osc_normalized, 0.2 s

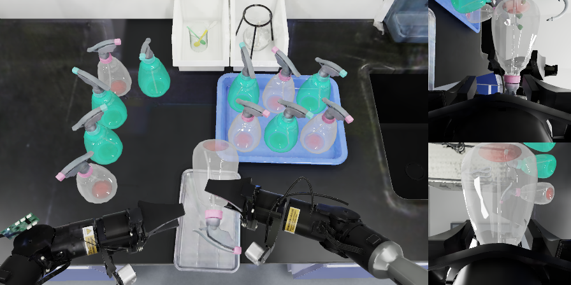R 202 -3 246, 33 93 -14, 3 -16 -99, 66. L 160 70 236, 29 -93 -21, 2 -21 98, 64. Camera 5 5 860, 44 -1 -90, 0 -100 1

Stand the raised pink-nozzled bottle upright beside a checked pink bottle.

[-0.050, 0.048, -0.011, -0.006, -0.017, 0.047, 0.42, -0.128, -0.004, 0.007, 0.101, -0.089, -0.133, -0.49]
